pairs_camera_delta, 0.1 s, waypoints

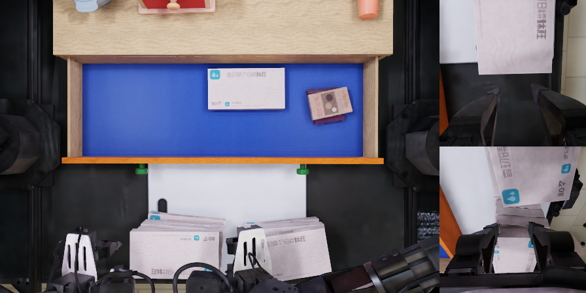R 21 200 610, -33 -1 94, 2 100 1, 35. L -194 206 610, 35 -2 94, 1 100 1, 35. Camera 755, -1 1 -100

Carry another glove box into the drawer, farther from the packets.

R: position x=-6 y=+2 z=+8 rotation rx=-0.2 ry=-0.2 rz=+0.9 grip=-1 | L: position x=+2 y=-4 z=+15 rotation rx=-0.3 ry=-0.2 rz=-0.3 grip=-1
